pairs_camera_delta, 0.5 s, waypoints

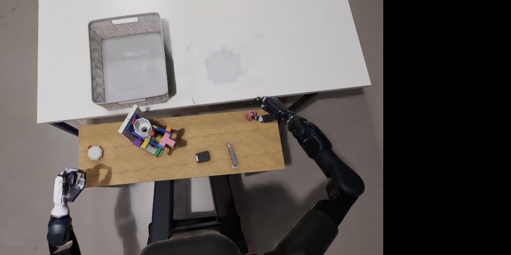R 240 -67 1092, -93 12 35, -6 -98 19, 44, tips -56 83 162, -59 144 173, -48 91 112, -66 101 104, -85 106 97. L -340 140 870, 83 -56 5, -54 -82 -16, 0, tips -4 104 160, -6 136 166, 13 109 112, 26 107 111, 47 108 113. Camera 1061, -1 -22 -97

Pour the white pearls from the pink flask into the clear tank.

R: position x=+8 y=+9 z=+20 rotation rx=-0.8 ry=+0.9 rz=+0.4 grip=-2 thumb thumb_x=+0 thumb_y=+0 thumb_z=+0 middle middle_x=+0 middle_y=+0 middle_z=+0 | L: position x=+0 y=+0 z=+0 grip=-1 thumb thumb_x=+0 thumb_y=-1 thumb_z=+0 index index_x=+0 index_y=-1 index_z=+0 middle middle_x=+0 middle_y=+0 middle_z=+0
